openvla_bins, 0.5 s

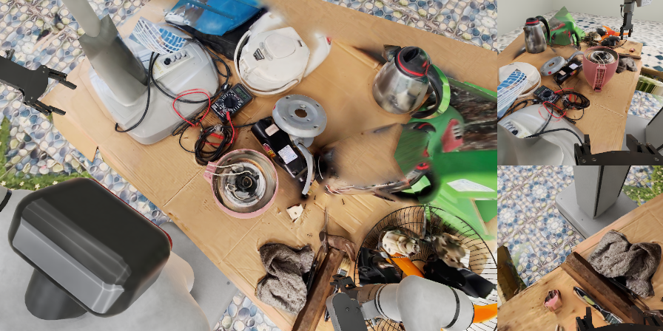R 209 299 764, -16 33 93, -29 -92 28, 64. L -403 -148 735, 68 35 64, -25 94 -24, 59. Camera 960, 0 -25 -97

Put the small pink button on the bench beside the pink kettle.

145 167 136 130 121 119 255 128 128 128 128 128 128 235
